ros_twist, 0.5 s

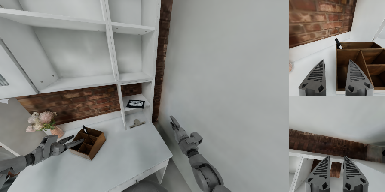R 501 -196 240, 99 12 -9, -6 -19 -98, 58. L 457 569 75, 81 -24 -53, -29 -96 0, 97. Base. Camera 48 24 716, 87 -1 -49, 0 -100 1

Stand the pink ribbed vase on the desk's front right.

right_twist: {linear: {x: 0.000, y: 0.001, z: 0.000}, angular: {x: 0.00, y: 0.00, z: 0.00}}
right_gripper: {position: 0.060}
left_twist: {linear: {x: -0.035, y: 0.057, z: 0.108}, angular: {x: 0.00, y: -0.16, z: 0.31}}
left_gripper: {position: 0.098}
cmd_vel: {linear: {x: 0.000, y: 0.000}, angular: {z: 0.000}}
